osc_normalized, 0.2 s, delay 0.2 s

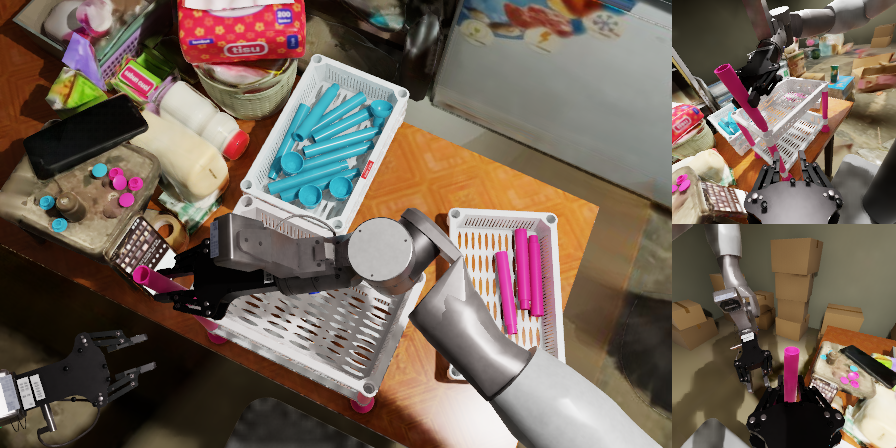R 253 270 305, -47 84 -28, 87 48 0, 20. L 174 281 228, 71 -65 -25, -70 -69 -18, 28. Camera 172 17 1018, 30 14 -94, 43 -90 0

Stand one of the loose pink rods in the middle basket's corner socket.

[0.000, 0.000, 0.000, 0.000, 0.000, 0.000, 1.00, 0.000, 0.000, 0.000, 0.000, 0.000, 0.000, 0.22]
